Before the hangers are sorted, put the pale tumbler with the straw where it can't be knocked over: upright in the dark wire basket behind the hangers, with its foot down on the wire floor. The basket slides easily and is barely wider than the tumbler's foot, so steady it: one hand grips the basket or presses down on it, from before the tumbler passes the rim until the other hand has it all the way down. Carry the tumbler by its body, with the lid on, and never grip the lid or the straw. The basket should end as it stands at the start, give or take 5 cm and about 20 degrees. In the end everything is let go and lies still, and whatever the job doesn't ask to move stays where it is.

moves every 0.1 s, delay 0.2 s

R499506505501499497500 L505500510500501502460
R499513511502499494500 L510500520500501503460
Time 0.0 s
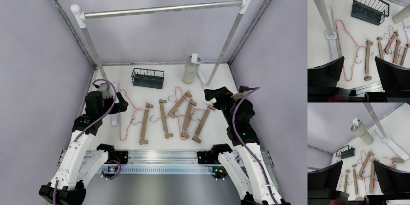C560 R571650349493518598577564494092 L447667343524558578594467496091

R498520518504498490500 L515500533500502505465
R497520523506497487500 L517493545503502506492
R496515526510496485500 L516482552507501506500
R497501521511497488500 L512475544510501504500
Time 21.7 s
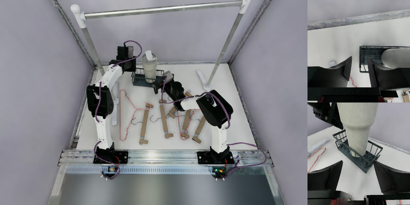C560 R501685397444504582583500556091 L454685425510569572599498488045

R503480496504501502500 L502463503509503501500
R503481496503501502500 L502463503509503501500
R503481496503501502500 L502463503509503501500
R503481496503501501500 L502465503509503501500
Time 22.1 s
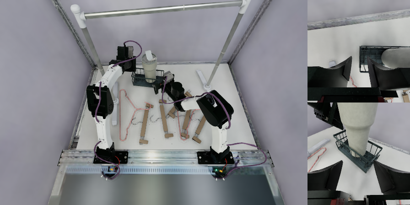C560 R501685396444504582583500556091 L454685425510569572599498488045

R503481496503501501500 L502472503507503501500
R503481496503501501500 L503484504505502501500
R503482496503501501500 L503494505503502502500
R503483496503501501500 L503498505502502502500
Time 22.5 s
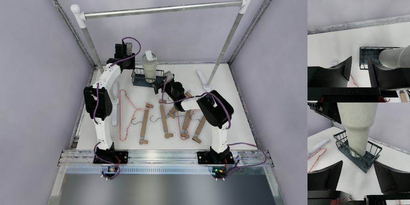C560 R501684396444503583583500556091 L454677425511564576599498488045

R503485497 L503498505502502502500
R503490498 L503498505502502502500
R503493498 L503498505502502502500
R503493498 L503498505502502502500
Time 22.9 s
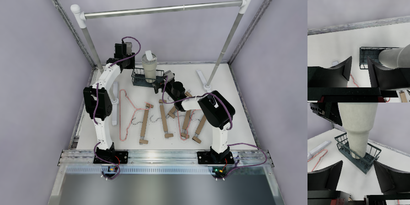C560 R501682396443502582582500557091 L454676425511564576599498488045

R502493499 L503499505502502501500
R501492500 L502501504
R501495500 L501503503
R501498500 L502504503
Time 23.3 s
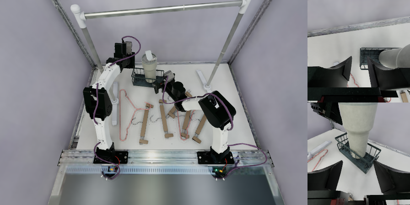C560 R501681395443501582582500557091 L454675425511563577599499486045

L502504503
L503504503
L502504503
R501498501 L503504503
R501498501 L502504503
L503504503
L502504503
L503504503
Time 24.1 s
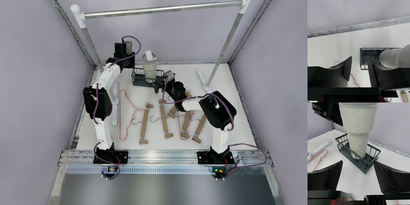C560 R501680395444501583583500556091 L454675426511563577599500486045

L502504503
L502504503
L502504502
L502504502
L502504502
L502505502
L502505502
L501505502
L501505502
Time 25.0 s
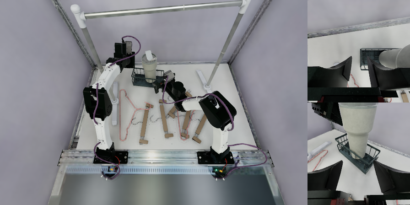C560 R501680395444501583583500556091 L454674426511562577599500486045

L501505501
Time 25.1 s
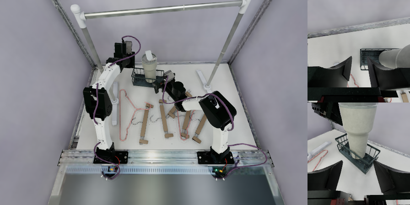C560 R501680395444501583583500556091 L454674426511562577599500486045

done
